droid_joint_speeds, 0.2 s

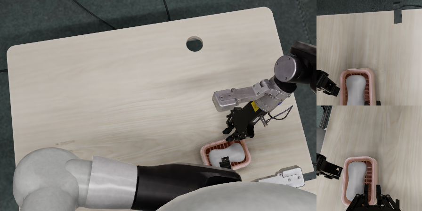R joints 66 47 -111 -73 40 0 57, 305 -170 65, -34 53 -78, 94 16 -30, 15. L joints -50 -5 110 -89 -84 57 51, 205 -151 67, 28 -24 -93, -96 -13 -26, 16. Camera 147 42 1092, 25 -4 -97, -15 -99 0

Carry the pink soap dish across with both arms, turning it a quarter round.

[0.00, 0.00, 0.00, 0.00, 0.00, 0.00, -0.01, 0.79, -0.01, 0.01, 0.00, -0.01, -0.01, 0.01, 0.01, 0.79]
